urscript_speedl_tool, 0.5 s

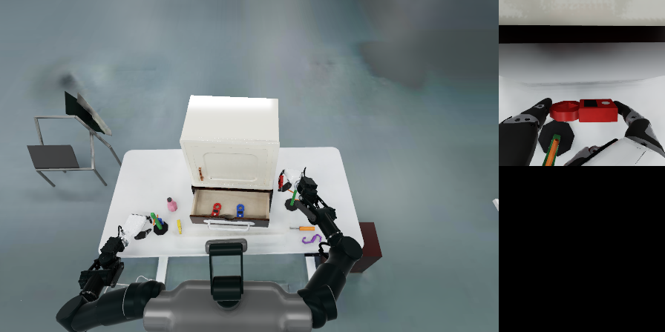R 159 1132 696, -39 91 12, 9 -10 99, 64, tips 10 98 204, 9 186 212, -5 121 139, -23 127 137, -41 133 146. L -426 1219 516, 36 88 31, 10 -37 92, 22, tips 4 112 199, 6 163 204, 14 120 137, 31 123 129, 49 129 136. Camera 1267, 1 82 57, 100 -1 0

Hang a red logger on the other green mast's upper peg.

speedl(in_tool([-0.017, -0.006, -0.002, 0.06, -0.08, 0.10]), a=5) # right
rq_move(207) # right
set_thumb([0.000, 0.000, 0.000]) # right
set_index([0.000, 0.000, 0.000]) # right
set_middle([0.000, 0.000, 0.000]) # right
set_ring([0.000, 0.000, 0.000]) # right
set_little([0.000, 0.000, 0.000]) # right
speedl(in_tool([0.000, 0.000, 0.000, 0.00, 0.00, 0.00]), a=5) # left
rq_move(180) # left
set_thumb([0.000, 0.000, 0.000]) # left
set_index([0.000, 0.000, 0.000]) # left
set_middle([0.000, 0.000, 0.000]) # left
set_ring([0.000, 0.000, 0.000]) # left
set_little([0.000, 0.000, 0.000]) # left
